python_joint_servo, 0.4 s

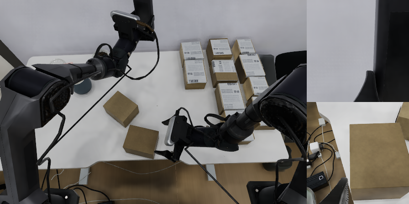R joints 37 115 -24 -35 -50 1, 202 -15 145, 22 75 -62, 96 -28 0, 99. L joints -24 129 -82 -1 -48 2, 567 33 343, 90 -43 7, -43 -90 0, 62. Camera -1 3 770, 48 1 -88, -3 -100 -3
right.servo_j([0.647, 2.015, -0.420, -0.609, -0.874, 0.014])
right.gripper.move(0.099)
left.servo_j([-0.423, 2.255, -1.424, -0.010, -0.832, 0.031])
left.gripper.move(0.062)

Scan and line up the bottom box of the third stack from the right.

right.servo_j([0.647, 2.005, -0.408, -0.622, -0.860, 0.023])
right.gripper.move(0.100)
left.gripper.move(0.045)
